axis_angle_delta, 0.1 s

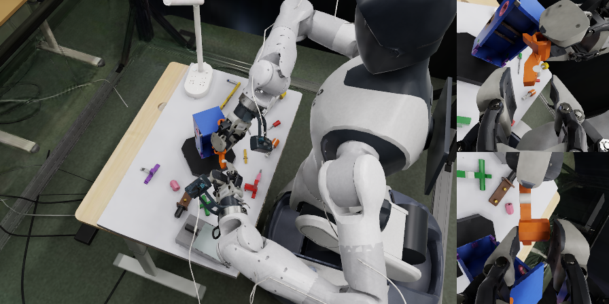R 354 159 280, 33 65 -69, 50 50 71, 31. L 324 208 262, 50 -86 -10, -55 -41 72, 38. Camera 110 743 1244, 19 -51 -84, -94 -35 0

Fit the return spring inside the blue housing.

right position: 0.0 0.0 0.0; gripper: 0.0
left position: 0.4 -0.8 0.0; rotation: 0.20 -0.60 -0.77 0.2; gripper: 3.9
